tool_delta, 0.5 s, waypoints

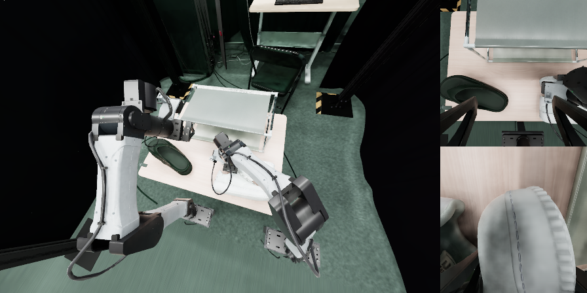R -21 658 235, -5 98 19, 27 -17 95, 66. L -203 402 283, 13 87 47, 97 -1 -26, 97. Camera 717, -11 89 45, 99 13 0

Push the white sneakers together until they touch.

R503493494502503501460 L500500500500500500501
